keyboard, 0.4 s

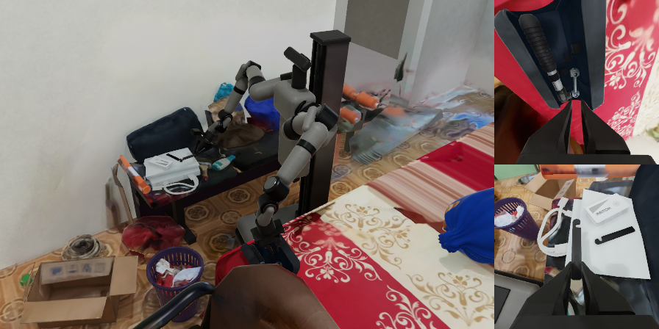R -267 1265 1958, -60 70 -40, -54 2 84, 16. L 91 1064 1051, 29 96 -1, 94 -28 20, 15. Camera 1386, 0 56 83, 100 0 0

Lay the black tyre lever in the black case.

R> d28 r52 s92 q16 x16 L> a52 r16 w92 i3 q1 j3 x1
